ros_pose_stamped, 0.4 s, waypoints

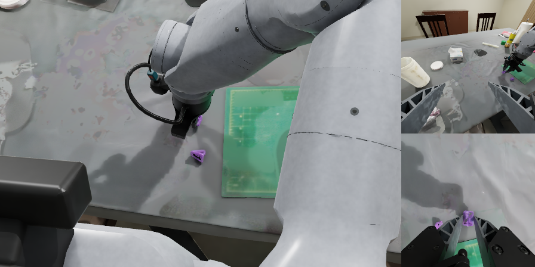R 347 24 30, 3 17 -99, 98 -20 -1, 19. L 247 397 296, 74 -31 -59, -38 -92 1, 83. Camera 14 -180 858, 33 21 -92, 13 -98 -17
right_pose: {position: {x: 0.3470, y: 0.0238, z: 0.0302}, orientation: {x: -0.773, y: -0.629, z: -0.063, w: 0.056}}
right_gripper: {position: 0.0186}
left_pose: {position: {x: 0.2466, y: 0.3967, z: 0.2964}, orientation: {x: 0.876, y: -0.172, z: 0.441, w: 0.091}}
left_gripper: {position: 0.0826}

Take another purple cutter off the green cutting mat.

right_pose: {position: {x: 0.3473, y: 0.0238, z: 0.0192}, orientation: {x: -0.772, y: -0.629, z: -0.066, w: 0.053}}
right_gripper: {position: 0.0337}
